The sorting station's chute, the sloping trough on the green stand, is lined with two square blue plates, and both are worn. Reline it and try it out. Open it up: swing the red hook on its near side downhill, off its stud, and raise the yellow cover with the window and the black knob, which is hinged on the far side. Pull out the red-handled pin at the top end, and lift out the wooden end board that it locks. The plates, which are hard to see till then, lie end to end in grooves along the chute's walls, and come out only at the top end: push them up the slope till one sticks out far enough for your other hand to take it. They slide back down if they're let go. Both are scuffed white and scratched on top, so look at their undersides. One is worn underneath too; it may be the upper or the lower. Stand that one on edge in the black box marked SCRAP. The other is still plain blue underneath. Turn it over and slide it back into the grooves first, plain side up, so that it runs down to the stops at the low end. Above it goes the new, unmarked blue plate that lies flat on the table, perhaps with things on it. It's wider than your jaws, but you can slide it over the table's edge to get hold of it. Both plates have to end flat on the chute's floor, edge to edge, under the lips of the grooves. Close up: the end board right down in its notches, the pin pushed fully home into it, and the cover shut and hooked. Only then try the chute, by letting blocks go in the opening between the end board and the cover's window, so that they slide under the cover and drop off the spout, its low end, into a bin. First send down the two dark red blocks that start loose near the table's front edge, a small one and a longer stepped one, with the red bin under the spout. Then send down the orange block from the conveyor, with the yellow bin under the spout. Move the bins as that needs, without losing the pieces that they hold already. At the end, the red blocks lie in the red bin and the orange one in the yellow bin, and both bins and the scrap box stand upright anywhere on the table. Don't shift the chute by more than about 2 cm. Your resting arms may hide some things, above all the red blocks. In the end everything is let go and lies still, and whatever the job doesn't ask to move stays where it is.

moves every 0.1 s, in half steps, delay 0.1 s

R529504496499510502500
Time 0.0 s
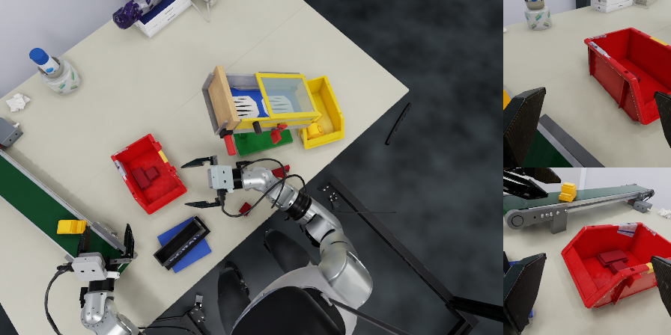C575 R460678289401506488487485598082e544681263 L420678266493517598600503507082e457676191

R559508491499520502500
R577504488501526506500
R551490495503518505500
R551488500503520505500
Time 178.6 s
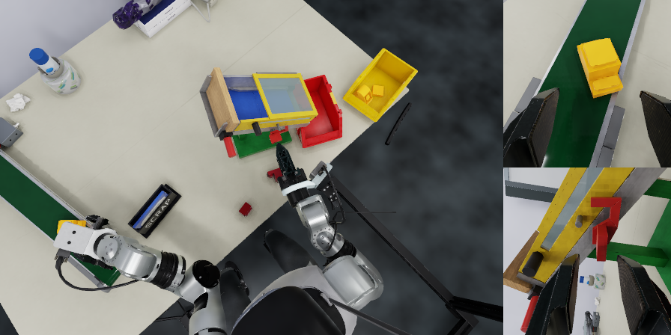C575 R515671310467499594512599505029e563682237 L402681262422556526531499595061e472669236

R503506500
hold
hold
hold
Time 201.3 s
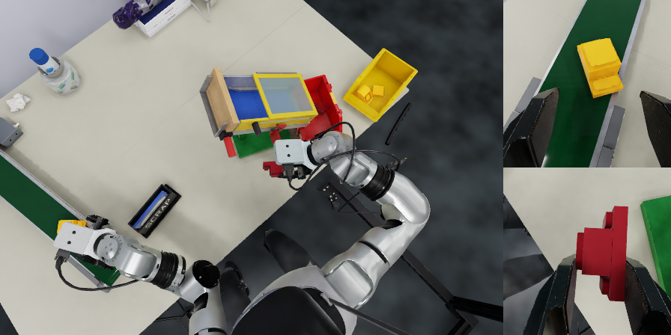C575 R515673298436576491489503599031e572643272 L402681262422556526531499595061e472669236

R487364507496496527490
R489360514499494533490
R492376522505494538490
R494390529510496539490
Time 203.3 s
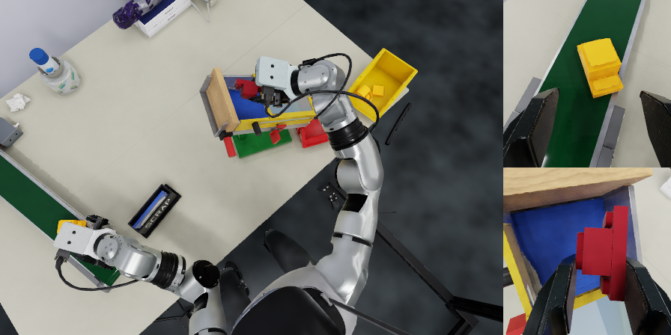C575 R498652334422560518506478597031e549636285 L402681262422556526531499595061e472669236

R474512497
R477510497
R480506496
R483504496
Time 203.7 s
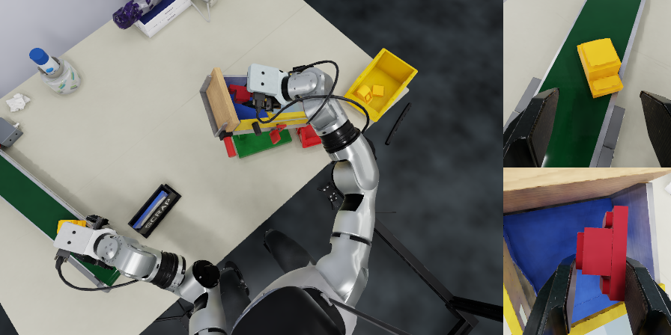C575 R495656334422560518506478597031e548639285 L402681262422556526531499595061e472669236

R484502497
R484502497
R483502499
R487498497
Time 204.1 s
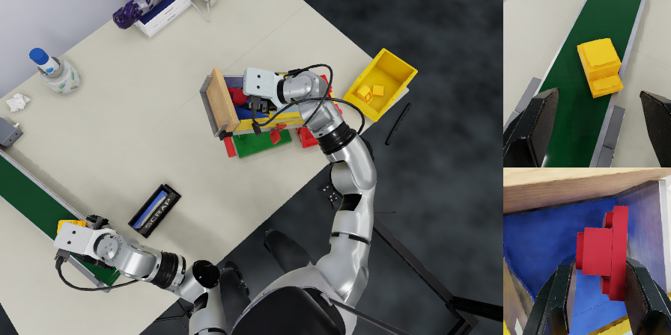C575 R494658333422560518506478597031e548640285 L402681262422556526531499595061e472669236

R490492497
R494490498
R493488499
R493488499
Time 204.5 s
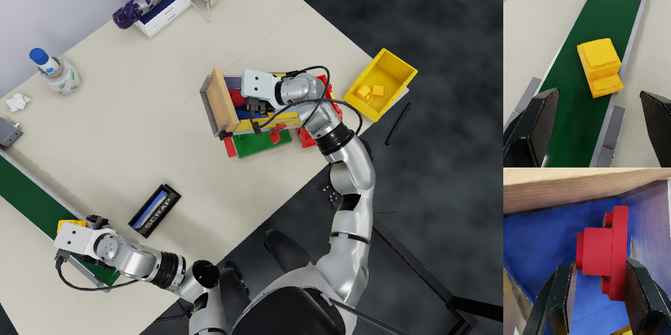C575 R493659333422560518505478597031e547641286 L402681262422556526531499595061e472669236

R494488501
R496492499
R496494499
R496496499
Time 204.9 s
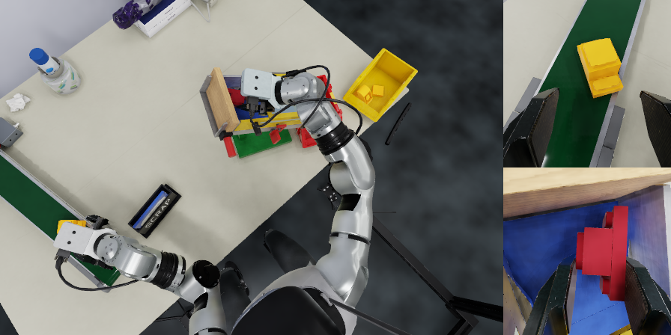C575 R492658333421559518505478597031e547640286 L402681262422556526531499595061e472669236

hold
hold
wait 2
R500500500501500498514
R500500500500500497512
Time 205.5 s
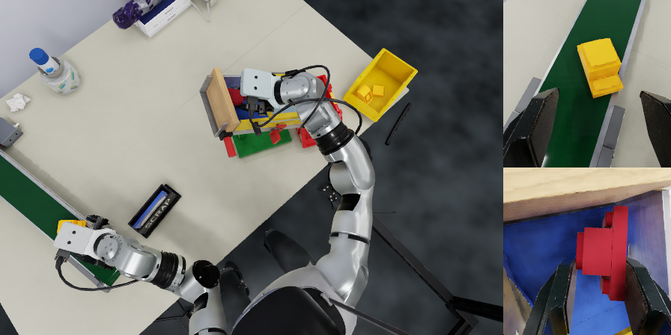C575 R492657333421558518505477597032e547640286 L402681262422556526531499595061e472669236

R500500500498500499509
R503504500
R504506501
R503504500
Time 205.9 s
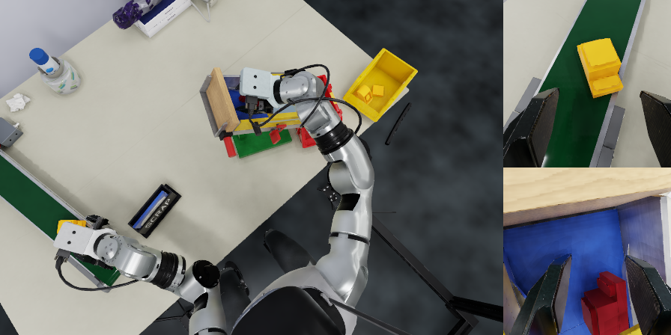C575 R492657333420558517505478597041e547639286 L402681262422556526531499595061e472669236

R530464501
R557426503
R562424507502504501500
R552450506499508502500
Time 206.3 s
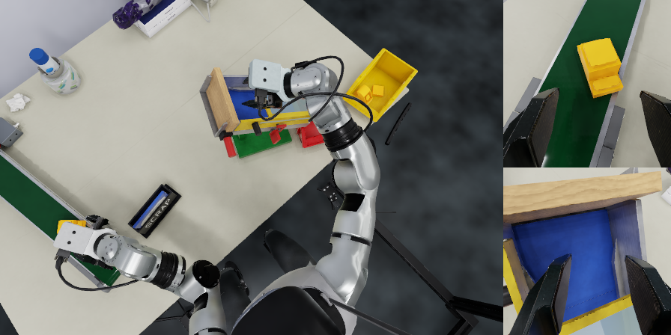C575 R499647333420557518506477597041e549636285 L402681262422556526531499595061e472669236

R549480509499516507500
R553486515500526513500
R559492517500532518500
R559488517502536523500
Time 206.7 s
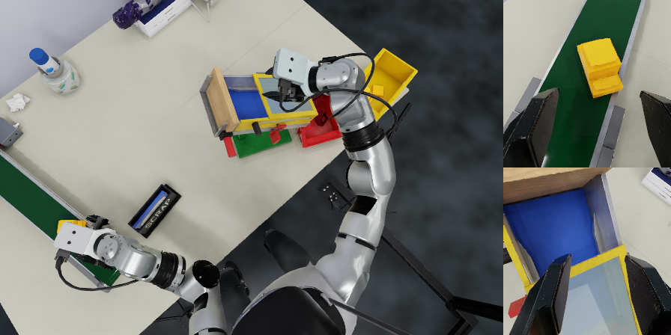C575 R510646336422555530521478595041e556635282 L402681262422556526531499595061e472669236

R566494520502536523500
R564492519501534524500
R544480515505524519500
R544488515503524518500
